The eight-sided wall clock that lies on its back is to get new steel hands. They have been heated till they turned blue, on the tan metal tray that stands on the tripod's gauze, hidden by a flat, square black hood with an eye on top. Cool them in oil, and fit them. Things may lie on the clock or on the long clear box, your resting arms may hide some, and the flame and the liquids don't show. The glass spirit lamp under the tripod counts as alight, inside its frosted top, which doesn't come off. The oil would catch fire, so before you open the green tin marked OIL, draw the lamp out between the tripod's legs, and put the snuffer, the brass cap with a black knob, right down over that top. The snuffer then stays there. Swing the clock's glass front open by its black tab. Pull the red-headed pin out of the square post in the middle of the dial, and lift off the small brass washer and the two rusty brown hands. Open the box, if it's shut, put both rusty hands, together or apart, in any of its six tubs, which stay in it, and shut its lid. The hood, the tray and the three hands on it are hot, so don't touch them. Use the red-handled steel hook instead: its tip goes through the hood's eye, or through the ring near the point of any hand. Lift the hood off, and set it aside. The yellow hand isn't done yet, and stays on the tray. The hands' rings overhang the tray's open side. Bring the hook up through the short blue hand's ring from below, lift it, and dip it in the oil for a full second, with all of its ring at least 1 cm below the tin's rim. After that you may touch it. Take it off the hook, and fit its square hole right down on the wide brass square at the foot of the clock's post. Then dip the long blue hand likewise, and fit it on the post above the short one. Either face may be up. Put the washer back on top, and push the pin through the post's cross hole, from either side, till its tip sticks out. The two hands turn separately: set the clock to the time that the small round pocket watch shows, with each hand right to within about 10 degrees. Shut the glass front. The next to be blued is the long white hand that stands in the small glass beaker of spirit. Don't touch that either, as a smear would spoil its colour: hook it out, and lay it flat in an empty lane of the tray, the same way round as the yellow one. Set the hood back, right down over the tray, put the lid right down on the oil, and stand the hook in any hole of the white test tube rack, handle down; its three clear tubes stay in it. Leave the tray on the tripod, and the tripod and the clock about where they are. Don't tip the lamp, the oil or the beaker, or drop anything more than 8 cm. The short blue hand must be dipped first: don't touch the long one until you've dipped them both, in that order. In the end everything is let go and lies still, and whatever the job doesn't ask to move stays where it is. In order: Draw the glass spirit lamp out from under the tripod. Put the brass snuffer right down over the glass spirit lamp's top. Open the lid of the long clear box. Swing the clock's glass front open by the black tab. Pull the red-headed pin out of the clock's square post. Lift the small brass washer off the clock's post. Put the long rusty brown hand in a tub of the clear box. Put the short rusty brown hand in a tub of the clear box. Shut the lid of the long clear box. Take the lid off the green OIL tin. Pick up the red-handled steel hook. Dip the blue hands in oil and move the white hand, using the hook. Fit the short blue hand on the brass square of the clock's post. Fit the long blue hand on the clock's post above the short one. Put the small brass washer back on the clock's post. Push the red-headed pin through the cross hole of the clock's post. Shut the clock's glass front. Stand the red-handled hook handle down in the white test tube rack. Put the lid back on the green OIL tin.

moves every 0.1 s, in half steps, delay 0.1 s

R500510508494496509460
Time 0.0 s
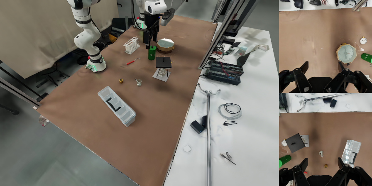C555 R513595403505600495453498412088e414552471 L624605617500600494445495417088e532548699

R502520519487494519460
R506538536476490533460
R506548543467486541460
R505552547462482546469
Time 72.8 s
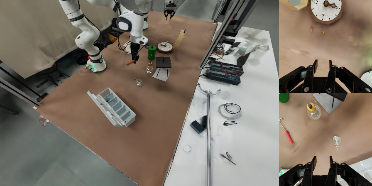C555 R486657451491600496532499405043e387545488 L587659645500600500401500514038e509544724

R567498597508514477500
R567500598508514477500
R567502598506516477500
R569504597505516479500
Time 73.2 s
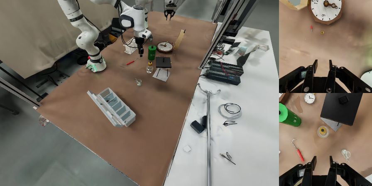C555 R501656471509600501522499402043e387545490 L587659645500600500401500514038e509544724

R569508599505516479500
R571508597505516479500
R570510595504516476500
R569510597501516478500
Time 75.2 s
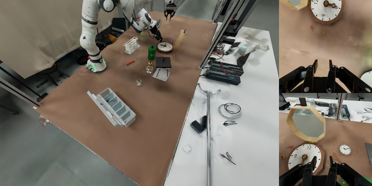C555 R561674556568571481474499403042e438568505 L587659645500600500401500514038e509544724

R571548587493516478500
R568550578495514480500
R564552575494512482500
R541550545497508489500
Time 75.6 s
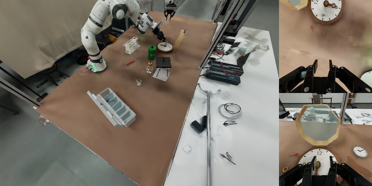C555 R573685573575559471464499407042e448585518 L587659645500600500401500514038e509544724

R522546520499504494500
R507522498
R505502497
hold
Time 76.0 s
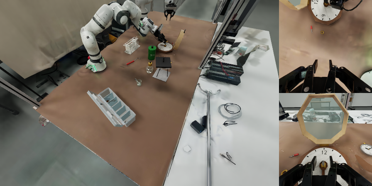C555 R576691575576557470463500407042e451594523 L587659645500600500401500514038e509544724

hold
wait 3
R502524500
R502544500
R504554501
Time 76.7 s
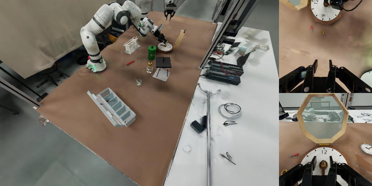C555 R575695575575558469462500407042e452596524 L587659645500600500401500514038e509544724

R505542503
R503524503
R503516503
R503506503
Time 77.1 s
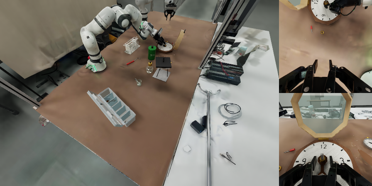C555 R576702575576558469462500407042e453601525 L587659645500600500401500514038e509544724

hold
hold
hold
R500500500500502500460
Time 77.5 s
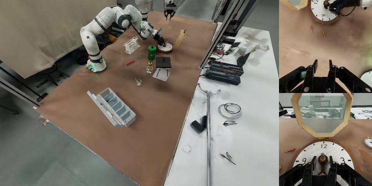C555 R576702575576557469463500407042e453602525 L587659645500600500401500514038e509544724

R500500500500502500460
R500500500500500500461
R500500500500500500470
R500500500500500500471
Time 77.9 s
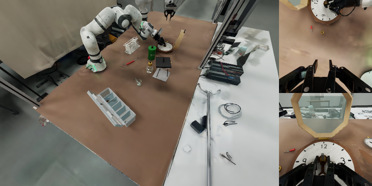C555 R576702575576557469462500407029e453601525 L587659645500600500401500514038e509544724

R500500500500500500471
R500478500
R500456500
R498434500
R496430499
